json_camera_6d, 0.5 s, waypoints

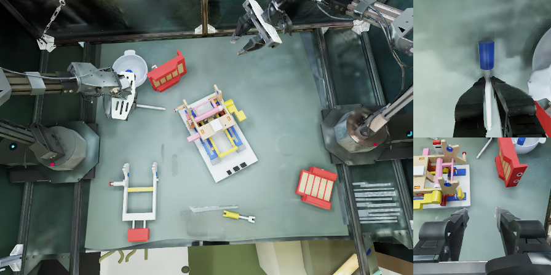R 90 -269 774, -60 46 66, -41 -88 25, 35. L -253 -115 907, -6 13 99, 13 -98 14, 6. Camera 861, -1 -26 -97
{"right": {"position": [0.090, -0.269, 0.774], "rotation": [-0.692, 0.120, -0.712, -0.408, -0.879, 0.247], "gripper": 0.035}, "left": {"position": [-0.253, -0.115, 0.907], "rotation": [-0.989, -0.140, -0.041, 0.133, -0.982, 0.137], "gripper": 0.006}}

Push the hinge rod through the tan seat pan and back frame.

{"right": {"position": [0.091, -0.268, 0.775], "rotation": [-0.691, 0.123, -0.712, -0.413, -0.876, 0.249], "gripper": 0.036}, "left": {"position": [-0.249, -0.132, 0.849], "rotation": [-0.983, -0.181, -0.034, 0.174, -0.974, 0.143], "gripper": 0.000}}
